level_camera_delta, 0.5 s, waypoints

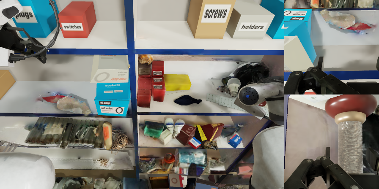R 634 596 648, 70 44 56, -63 0 78, 64. L -358 299 466, -1 88 47, -100 -2 2, 88. Camera 1035, 0 69 72, 100 0 0

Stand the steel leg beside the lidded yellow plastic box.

R500501500500500500460
